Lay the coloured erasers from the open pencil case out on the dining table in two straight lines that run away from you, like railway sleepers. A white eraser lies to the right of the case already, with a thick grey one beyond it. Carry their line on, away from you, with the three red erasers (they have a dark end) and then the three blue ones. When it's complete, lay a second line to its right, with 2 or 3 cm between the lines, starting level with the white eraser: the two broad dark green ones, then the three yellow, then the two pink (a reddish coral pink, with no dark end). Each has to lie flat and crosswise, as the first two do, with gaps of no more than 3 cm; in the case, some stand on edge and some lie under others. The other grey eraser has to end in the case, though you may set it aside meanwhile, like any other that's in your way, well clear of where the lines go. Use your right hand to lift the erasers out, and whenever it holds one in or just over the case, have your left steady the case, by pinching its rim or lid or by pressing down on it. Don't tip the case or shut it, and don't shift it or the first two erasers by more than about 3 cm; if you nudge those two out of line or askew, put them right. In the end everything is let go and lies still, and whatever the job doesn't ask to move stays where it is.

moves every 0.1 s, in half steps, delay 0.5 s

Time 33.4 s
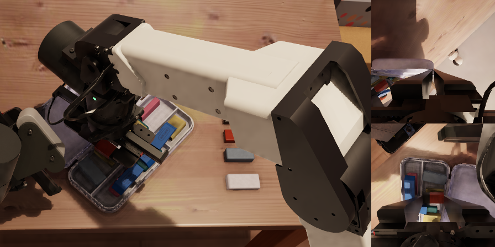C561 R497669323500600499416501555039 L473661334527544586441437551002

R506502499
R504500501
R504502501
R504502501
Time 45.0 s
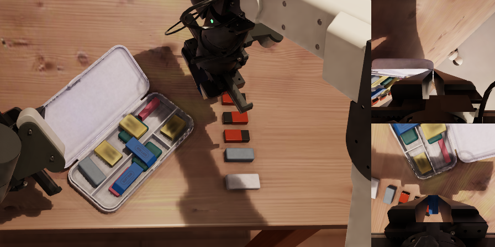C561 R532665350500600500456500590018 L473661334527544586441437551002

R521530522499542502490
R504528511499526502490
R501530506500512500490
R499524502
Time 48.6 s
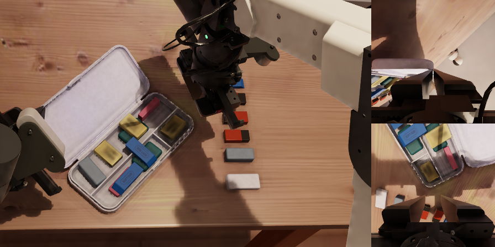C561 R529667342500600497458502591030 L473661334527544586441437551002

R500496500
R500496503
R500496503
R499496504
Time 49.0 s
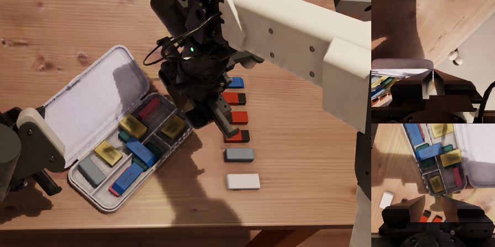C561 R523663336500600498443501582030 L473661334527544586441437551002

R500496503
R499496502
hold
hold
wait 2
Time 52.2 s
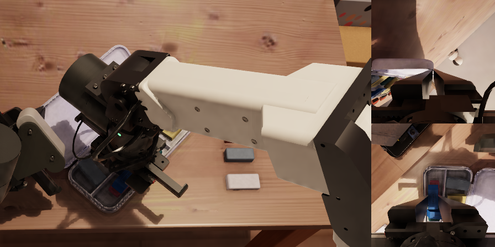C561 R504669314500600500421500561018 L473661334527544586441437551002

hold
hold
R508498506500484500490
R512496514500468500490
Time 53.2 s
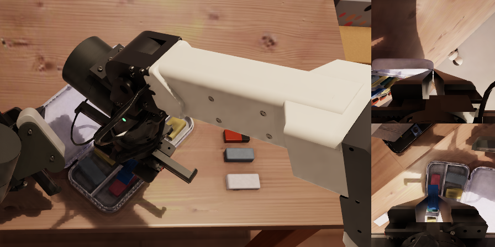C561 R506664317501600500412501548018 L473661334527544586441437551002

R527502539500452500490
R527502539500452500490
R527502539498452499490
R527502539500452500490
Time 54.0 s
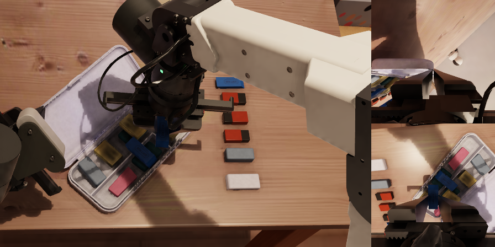C561 R517664331501600500400501494018 L473661334527544586441437551002

R526506541499452502490
R527506539499452502490
R527506539499452502490
R525506540499452502490
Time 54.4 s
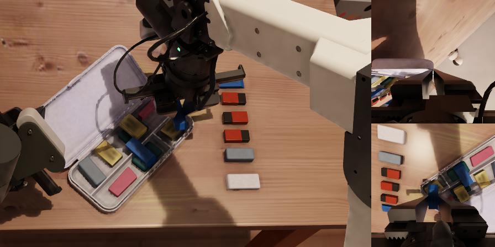C561 R524664340502600501408502462018 L473661334527544586441437551002

R525506540499452502490
R524508537499452502490
R524508537499452502490
R525508540499452502490
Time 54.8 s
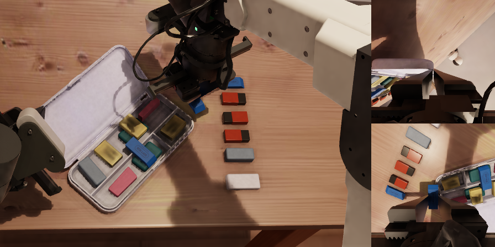C561 R529665346502600501420502440018 L473661334527544586441437551002

R525510540499452502490
R526512538499452502490
R524514537499452502490
R524514537499452502490
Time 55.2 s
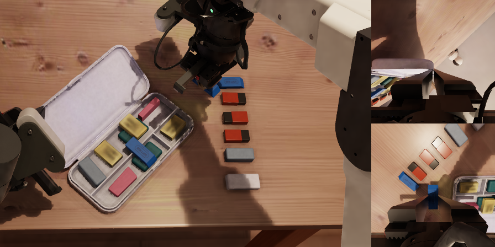C561 R535666354502600501441502420018 L473661334527544586441437551002

R521516535498452503490
R518518529498452503490
R511520519498452503490
R504520511498452503490
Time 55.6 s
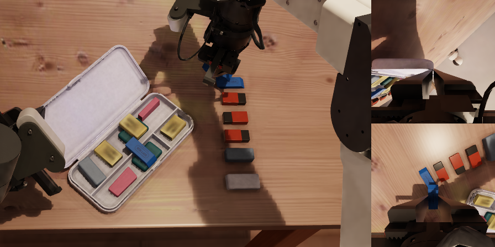C561 R541668362503600502466502406018 L473661334527544586441437551002

R495524506499470504490
R493528505501486506490
R493526502
R494522501
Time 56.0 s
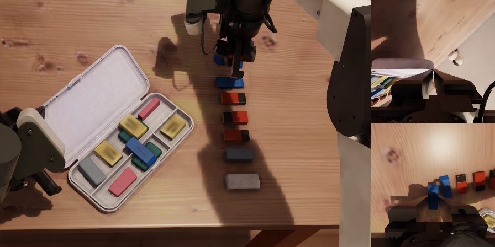C561 R546670368503600502494502400018 L473661334527544586441437551002

R493512499499500504514
R493508499499502504508
R493496499499502504505
R493486499
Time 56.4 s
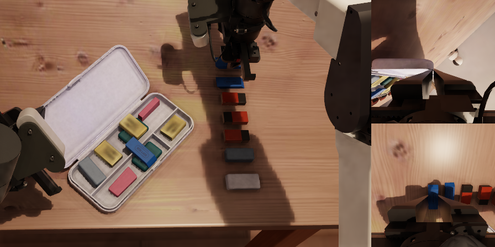C561 R546674369503600502508502400018 L473661334527544586441437551002

R494466498
R494450498
R494464498
R494488495
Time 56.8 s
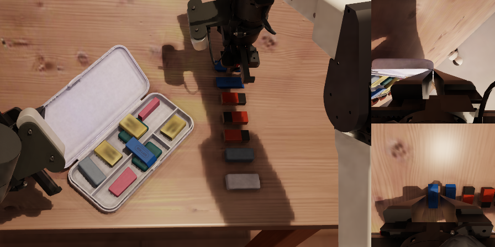C561 R546675369503600502508502400026 L473661334527544586441437551002

R494502495
R492502497
R492502497
R494502498
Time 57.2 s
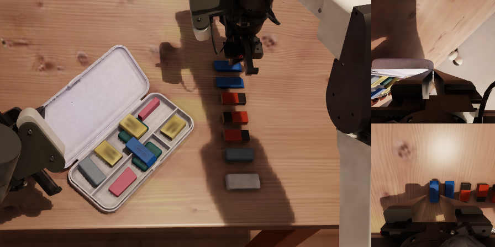C561 R546668369503600503508503400026 L473661334527544586441437551002

R494502498
R494502498
R496502499
hold
hold
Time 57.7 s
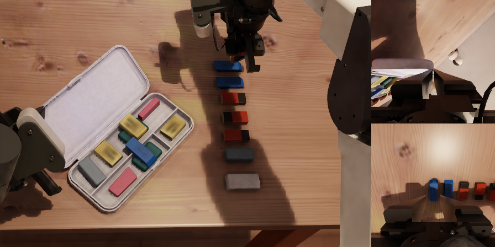C561 R546668369502600502508502400026 L473661334527544586441437551002

hold
R486496482499512502507
R474490465499526502507
R458486449502532501500
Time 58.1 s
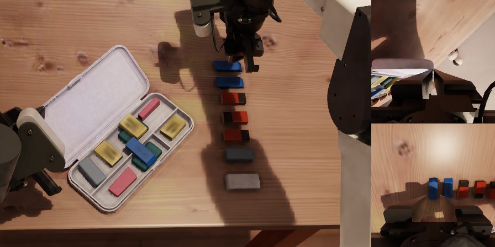C561 R545668369501600502507502400026 L473661334527544586441437551002

R454486446503532502500
R462490457502526501500
R466494463503526500500
R470494464503526500500
R472494465503524500500
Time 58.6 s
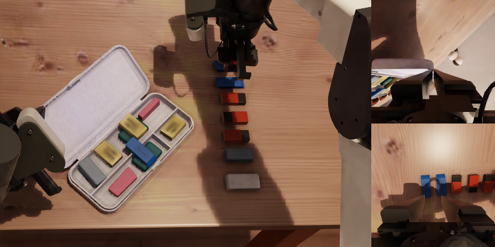C561 R542667362501600500496500400033 L473661334527544586441437551002

R482494481504518501500
R479480475504526501500
R472464465504538501500
R478470473503528500500
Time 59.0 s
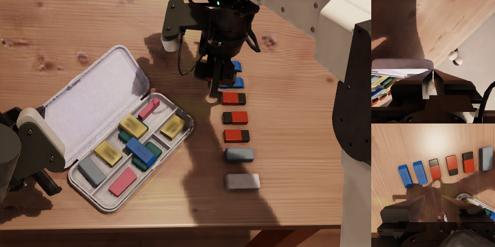C561 R533666352501600499479499402033 L473661334527544586441437551002

R494486488501514498500
R504498501
R503498502
R503498502
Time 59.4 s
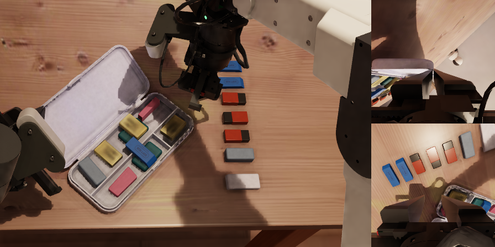C561 R529663347500600500465501406033 L473661334527544586441437551002

R505498504
R505498504
R503498502
hold
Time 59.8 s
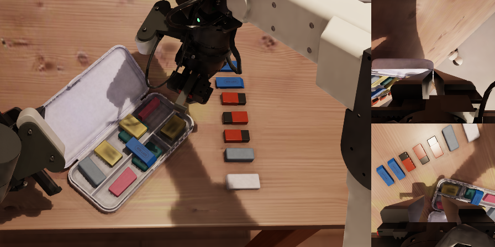C561 R528662345500600500459500409033 L473661334527544586441437551002

hold
hold
hold
hold
hold
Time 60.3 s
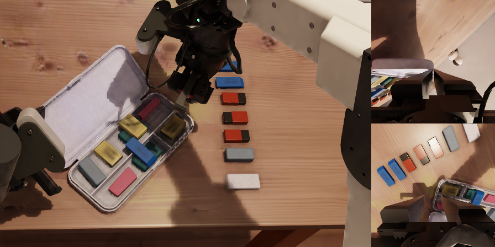C561 R528662345501600501459501409033 L473661334527544586441438551002

R484502482500508500500
R469504465500516500500
R450506450499518502500
R447506445500518503500
R447506445500516503500
R447510445500518503500
R445516444502518501500
R453514456500516500500
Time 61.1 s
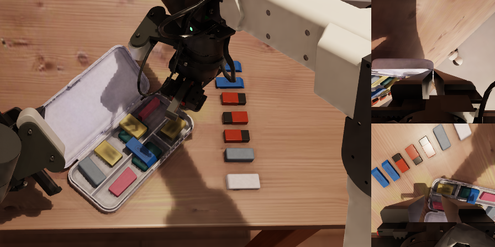C561 R524662340502600500453501412033 L473661334527544586441437551002

R467518471502518501500
R478526480500522503500
R486534486500516500500
R491534495500508500500
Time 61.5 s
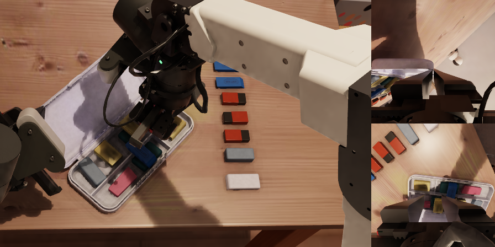C561 R515664329502600500445501416033 L473661334527544586441438551002

R494526501
R494520501
R496510499500500500477
R498506499500500500477
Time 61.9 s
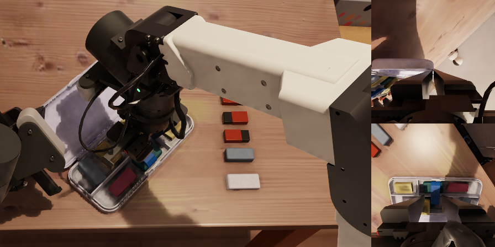C561 R510669324501600500437501423033 L473661334527544586441437551002

R498502499500500500487
R498500499500500500492
R498490499500500500492
R497480498500500500492
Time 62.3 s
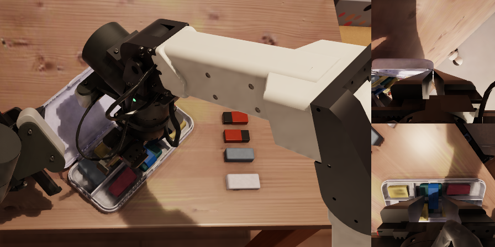C561 R509672324501600501436501423021 L473661334527544586441437551002

R498462499
R498450499
R500466497
R501488496
R501500496
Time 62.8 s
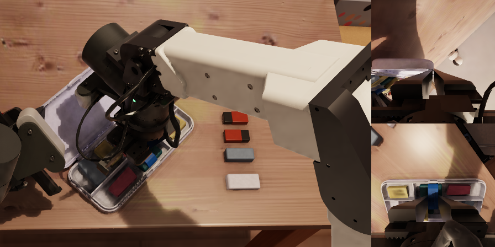C561 R509671324501600501436501423018 L473661334527544586441438551002

hold
hold
hold
hold
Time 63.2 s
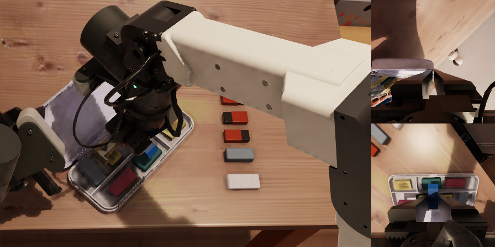C561 R509664324501600501436501423018 L473661334527544586441438551002

hold
R512496517500486500490
R526492535500474500490
R539494557500470500490
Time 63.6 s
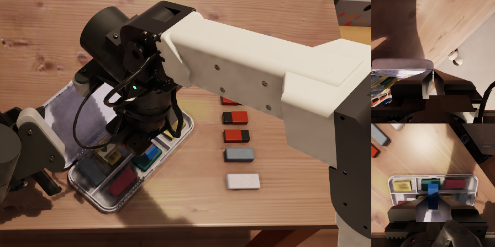C561 R509664324501600501437501422018 L473661334527544586441438551002

R544498563500470500490
R544502560498474499490
R543502559498474499490
R543504559498474499490
R544504560500474500490
R530504539500482500490
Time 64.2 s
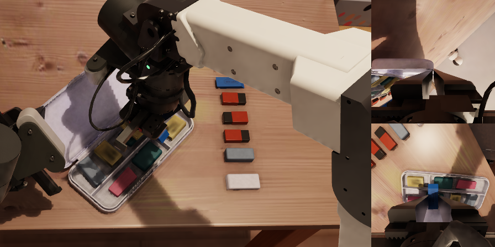C561 R515663333501600501448502415018 L473661334527544586441438551002

R530506539498480499490
R534508550498478499490
R547508563498476499490
R533506539498482499490
